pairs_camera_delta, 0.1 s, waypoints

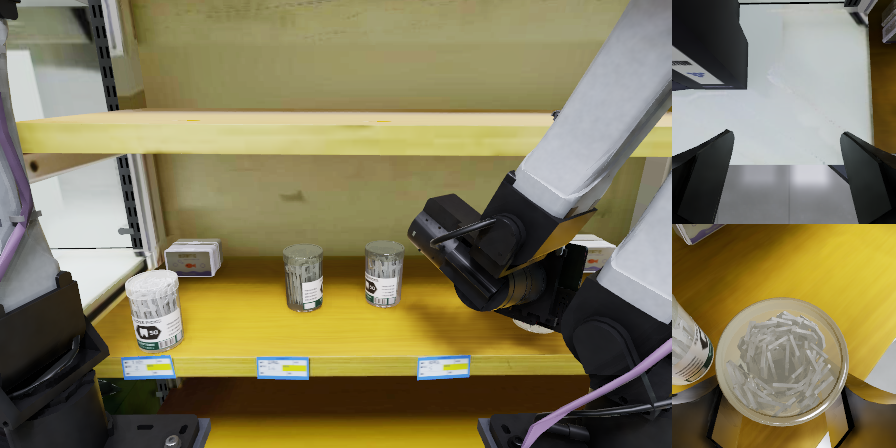R 273 103 517, 71 6 70, 68 19 -71, 57. L -499 -65 437, 1 29 96, 100 -1 -1, 87. Camera 298, -1 -95 -30

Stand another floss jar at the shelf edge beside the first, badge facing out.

R: position x=-84 y=-7 z=+13 rotation rx=+0.3 ry=-23.0 rz=-5.6 grip=-13 | L: position x=+0 y=+0 z=+0
